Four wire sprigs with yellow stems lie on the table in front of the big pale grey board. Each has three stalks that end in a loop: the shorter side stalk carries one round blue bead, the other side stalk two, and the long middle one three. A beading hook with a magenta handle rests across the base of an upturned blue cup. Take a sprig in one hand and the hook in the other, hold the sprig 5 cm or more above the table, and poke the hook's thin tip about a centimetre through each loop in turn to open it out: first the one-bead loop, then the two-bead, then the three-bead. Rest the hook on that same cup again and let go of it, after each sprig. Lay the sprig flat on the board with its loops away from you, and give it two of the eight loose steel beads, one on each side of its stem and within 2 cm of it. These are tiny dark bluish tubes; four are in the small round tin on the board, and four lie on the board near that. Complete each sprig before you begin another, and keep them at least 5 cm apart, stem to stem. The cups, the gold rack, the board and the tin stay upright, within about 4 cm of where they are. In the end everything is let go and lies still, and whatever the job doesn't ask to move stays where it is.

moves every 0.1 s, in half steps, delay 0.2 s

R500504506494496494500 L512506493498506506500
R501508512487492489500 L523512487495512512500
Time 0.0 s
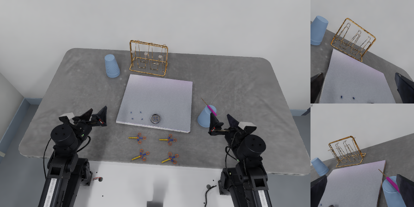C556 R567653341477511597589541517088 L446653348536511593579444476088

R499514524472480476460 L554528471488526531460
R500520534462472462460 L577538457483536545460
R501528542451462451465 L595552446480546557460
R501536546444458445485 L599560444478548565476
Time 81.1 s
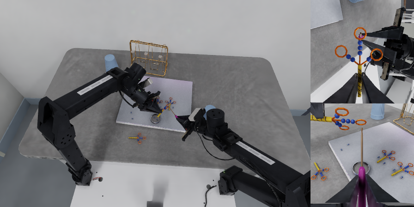C556 R527672348429541557563501578008 L509658346573564474560423478004

R489490509
R494496504
hold
hold
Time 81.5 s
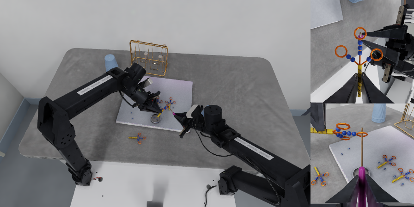C556 R524670350428541556562500579008 L509658346573564474560423478004

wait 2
R506506496
R511512491
R519520485
R523526479
R530518492496502496493
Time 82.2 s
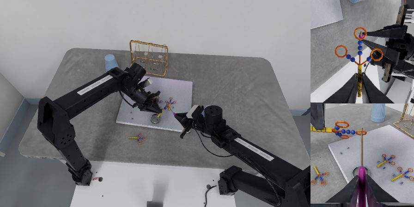C556 R526671349429541557562501578008 L509658346573564474560423478004

R534510506491506491493
R560506526479514479493
R583504539468522470493
R605510546458528463493 L500502502500498502497
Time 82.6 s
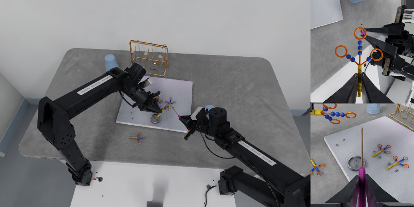C556 R532673349433547558566502575008 L509658346573564474560423478004

R617518547449530457493 L498502504
R619520547451528459493 L490522525507490516497
R617516543456526463493 L479542543514484529497
R596518532468518472493 L465572574523474551497
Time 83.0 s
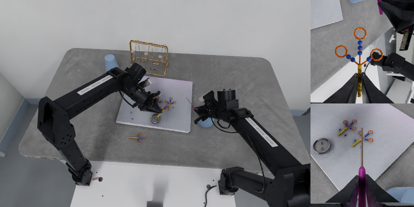C556 R552673360458573553580503560008 L509658346572564475560424477004

R576520525477510481493 L452590593528466562497
R543532509487502491493 L444602606533460572497
R522538505 L443604612535460574497
R506538500 L443600612534462568497
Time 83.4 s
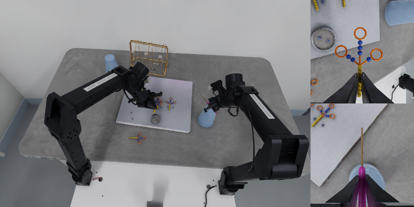C556 R569676367476588541587501549008 L502671360551586496583449478004

R502532500 L441596610532464562497
R500518500 L452582591525472547497
R500508500 L462570572518482531497
R498504500 L477558544509490515497
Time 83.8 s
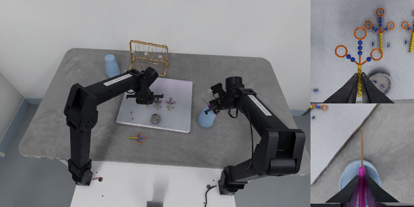C556 R570682368478589540587500549008 L493690379511597520599490491004

R498506498 L484554525506494508497
R500506498498498502517 L491542509502496504497
R498504498498498502517 L492536502
R498502496498500500513 L492522502
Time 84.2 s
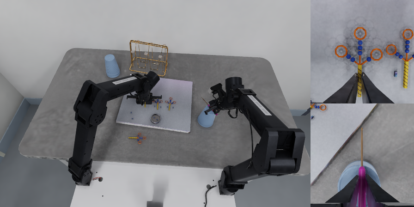C556 R570682368477589540587500549009 L490701387502597525600499496004

R502502498 L490514501
R505492492 L490508499
R507482486 L490506499
R510456475 L490506499500498504518
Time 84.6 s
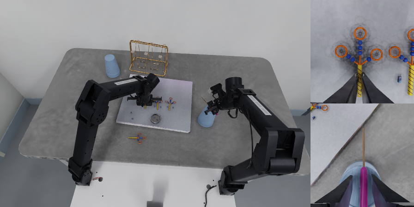C556 R570682368477589540587500550023 L490704387502597526600499496004

R514434473 L490506499500498504518
R510442475 L492504499500498504513
R505462478500500502500 L496502500
R499480488
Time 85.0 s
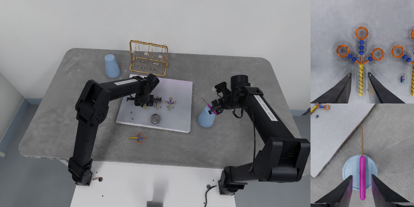C556 R573674364478589540587499549023 L489704387501597526600500497020

R498490496
R496492500
R496494502
R496494502
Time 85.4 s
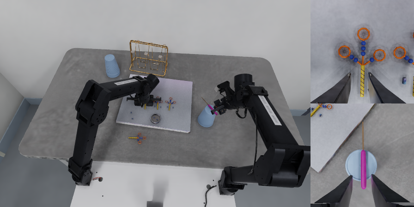C556 R573671362478589540587500549023 L489705387500597526600501497020

R496494502
R498496500
hold
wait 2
L500492500
